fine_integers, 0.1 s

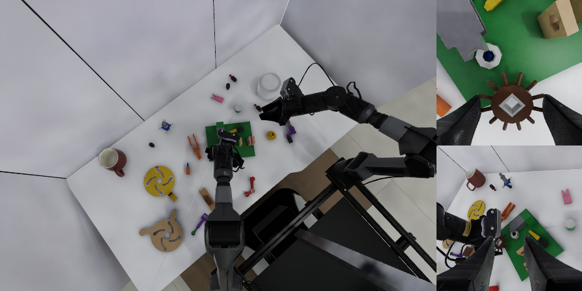R 348 -149 255, 52 64 -56, 41 -77 -50, 32. L 338 29 53, 3 -8 -100, -85 -53 2, 69. Camera 240 140 1022, 15 -12 -98, -63 -78 0
34753,-14867,25511,-23000,-2869,-8841,3232,33773,2851,5306,26954,-14964,1098,6904

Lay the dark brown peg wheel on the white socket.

34747,-14869,25502,-23016,-2866,-8823,3232,34382,2628,4774,26891,-15163,1257,5784
